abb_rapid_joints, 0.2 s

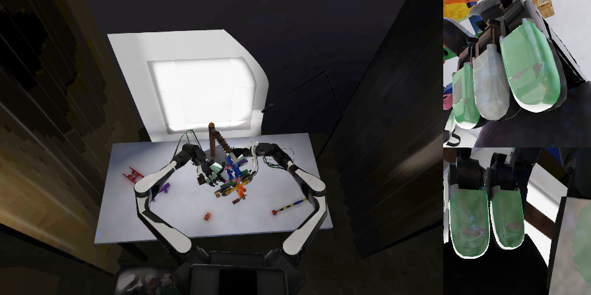R joints -16 -84 100 59 -35 -61, 459 25 180, -43 89 14, -74 -44 51, 18, tips 45 98 72, 49 54 77, 24 79 11, 36 79 -5, 51 78 -21. L joints 9 -73 84 -24 74 -14, 378 40 187, -19 -97 -14, 0 14 -99, 16, tips 21 -97 66, 22 -53 68, 16 -78 7, 32 -76 -5, 50 -74 -17. Camera -192 45 1306, 56 2 -83, 3 -100 0
T_ROB_R: MoveAbsJ [-15.8,-84.5,100.3,58.9,-35.2,-61.1], vmax, fine, tool0;
T_ROB_R: g_MoveTo 17.6;
T_ROB_R: Set_thumb [44.9,97.9,72.1];
T_ROB_R: Set_index [49.2,53.9,76.9];
T_ROB_R: Set_middle [24.3,78.9,10.7];
T_ROB_R: Set_ring [36.1,79.1,-5.5];
T_ROB_R: Set_little [50.8,77.7,-20.7];
T_ROB_L: MoveAbsJ [9.2,-73.0,84.2,-23.7,74.0,-13.9], vmax, fine, tool0;
T_ROB_L: g_MoveTo 15.6;
T_ROB_L: Set_thumb [21.4,-96.8,66.2];
T_ROB_L: Set_index [21.8,-52.9,68.5];
T_ROB_L: Set_middle [15.9,-77.6,7.0];
T_ROB_L: Set_ring [32.4,-76.4,-5.2];
T_ROB_L: Set_little [49.5,-74.3,-17.5];

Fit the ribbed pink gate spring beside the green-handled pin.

T_ROB_R: g_MoveTo 0.0;
T_ROB_R: Set_thumb [44.9,98.1,72.2];
T_ROB_R: Set_index [49.2,53.7,76.9];
T_ROB_L: MoveAbsJ [9.2,-73.3,84.4,-23.4,74.1,-14.0], vmax, fine, tool0;
T_ROB_L: g_MoveTo 0.0;
T_ROB_L: Set_thumb [21.4,-96.9,66.2];
T_ROB_L: Set_index [21.8,-52.8,68.5];
